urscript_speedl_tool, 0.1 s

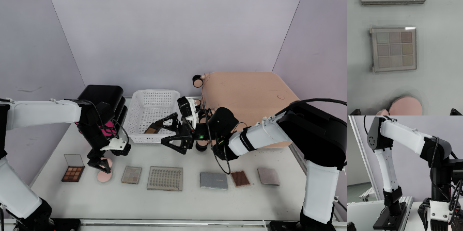R -37 398 370, -96 -21 -20, -25 21 95, 91. L -236 587 389, 30 94 -18, -14 -14 -98, 79. Camera 682, 0 67 75, 100 0 0

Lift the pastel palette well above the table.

speedl(in_tool([0.007, -0.002, 0.008, -0.02, -0.02, -0.29]), a=5) # right
rq_move(1) # right
speedl(in_tool([0.027, 0.003, 0.042, 0.08, 0.00, 0.06]), a=5) # left
rq_move(14) # left
